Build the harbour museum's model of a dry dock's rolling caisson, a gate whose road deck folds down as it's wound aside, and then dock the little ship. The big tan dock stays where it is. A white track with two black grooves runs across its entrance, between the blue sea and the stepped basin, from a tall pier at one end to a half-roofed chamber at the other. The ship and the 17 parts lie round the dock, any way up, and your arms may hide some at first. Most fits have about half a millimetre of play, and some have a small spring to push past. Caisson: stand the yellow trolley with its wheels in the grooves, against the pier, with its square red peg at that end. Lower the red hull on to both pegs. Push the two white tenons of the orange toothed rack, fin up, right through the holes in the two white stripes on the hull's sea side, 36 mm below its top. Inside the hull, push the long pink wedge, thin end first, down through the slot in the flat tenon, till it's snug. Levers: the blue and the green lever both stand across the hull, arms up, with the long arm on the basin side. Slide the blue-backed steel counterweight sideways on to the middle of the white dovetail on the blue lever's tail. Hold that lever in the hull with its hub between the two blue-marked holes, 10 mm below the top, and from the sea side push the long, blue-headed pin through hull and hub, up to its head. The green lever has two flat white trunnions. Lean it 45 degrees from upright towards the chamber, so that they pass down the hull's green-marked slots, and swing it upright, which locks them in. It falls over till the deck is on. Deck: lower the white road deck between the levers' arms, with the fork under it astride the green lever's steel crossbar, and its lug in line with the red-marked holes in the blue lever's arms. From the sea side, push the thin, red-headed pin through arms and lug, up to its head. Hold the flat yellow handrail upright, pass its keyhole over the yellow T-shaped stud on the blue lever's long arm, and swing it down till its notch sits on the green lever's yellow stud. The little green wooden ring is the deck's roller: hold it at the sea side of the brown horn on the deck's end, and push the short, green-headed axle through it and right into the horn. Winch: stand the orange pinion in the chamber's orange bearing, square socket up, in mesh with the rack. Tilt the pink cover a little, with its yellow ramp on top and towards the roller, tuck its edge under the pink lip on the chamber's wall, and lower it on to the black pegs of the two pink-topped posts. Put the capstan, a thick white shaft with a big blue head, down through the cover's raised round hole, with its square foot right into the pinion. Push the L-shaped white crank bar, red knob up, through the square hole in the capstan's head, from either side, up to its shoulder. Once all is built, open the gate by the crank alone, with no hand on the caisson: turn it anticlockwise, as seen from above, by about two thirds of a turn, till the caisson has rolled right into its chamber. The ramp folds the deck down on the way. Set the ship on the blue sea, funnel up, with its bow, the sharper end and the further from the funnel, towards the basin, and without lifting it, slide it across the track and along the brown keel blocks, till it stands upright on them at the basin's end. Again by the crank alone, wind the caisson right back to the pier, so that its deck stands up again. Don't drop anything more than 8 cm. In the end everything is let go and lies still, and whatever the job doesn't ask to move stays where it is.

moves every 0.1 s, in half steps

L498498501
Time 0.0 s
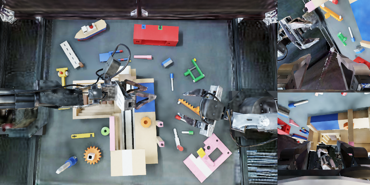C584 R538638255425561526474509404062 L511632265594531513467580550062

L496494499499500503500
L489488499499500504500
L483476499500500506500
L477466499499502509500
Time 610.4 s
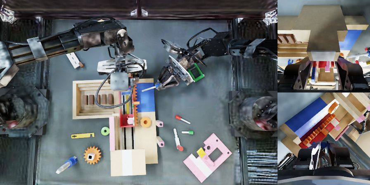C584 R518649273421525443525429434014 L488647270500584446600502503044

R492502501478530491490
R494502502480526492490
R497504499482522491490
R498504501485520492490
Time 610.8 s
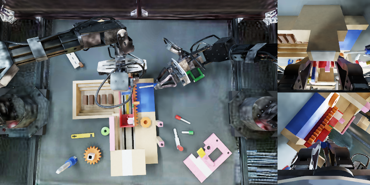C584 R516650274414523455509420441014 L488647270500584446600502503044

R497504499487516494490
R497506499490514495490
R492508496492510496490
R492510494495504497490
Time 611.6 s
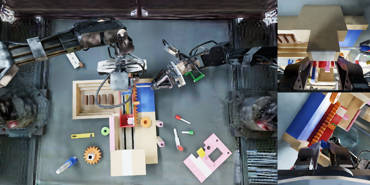C584 R513652273411524460502416446013 L488647270500584446600502503044

R491510499
R493506498
R496504501
R498504501
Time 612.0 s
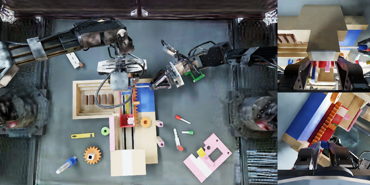C584 R512653273411524460502416446013 L488647270500584446600502503044

hold
hold
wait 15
R497500499
R494500496
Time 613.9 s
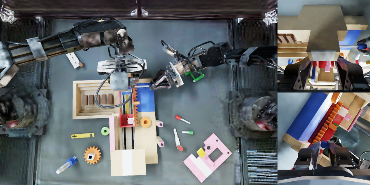C584 R512653274411524460502416446014 L488647270501584446600502503044

R495500497
R495500497
R493502498
R494502496
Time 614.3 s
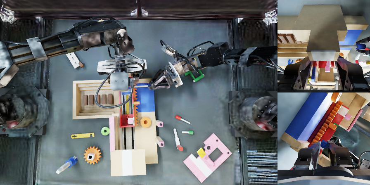C584 R511653273411523460502416445014 L488647270501584446600502503044

R496502495
R497502499
hold
hold
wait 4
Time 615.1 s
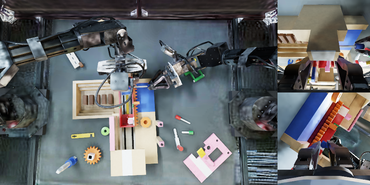C584 R511653273411524460502416445014 L488647270501584446600502503044

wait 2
R497500499
R496500499
R496500499
R496500499
R496498501
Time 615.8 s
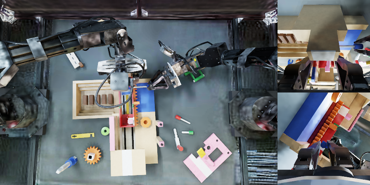C584 R510654273411524460502416446014 L488647270501584446600502503044

R496500501
R496500501499498498490
R496500501
R496500501
